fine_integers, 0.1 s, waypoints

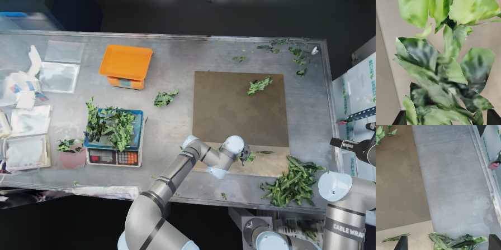R 420 -549 386, 36 -9 -93, -25 -97 0, 87. L 423 -150 32, 0 -1 -100, -97 25 0, 87. Camera 298 6 1137, 25 6 -97, 1 -100 -5
41998,-54854,38596,30129,-3855,5811,8674,42254,-14964,3226,19226,-24819,102,8704

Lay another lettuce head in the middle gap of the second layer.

41969,-54847,38564,30133,-3886,5855,8752,42349,-14969,3025,19073,-24929,21,5760
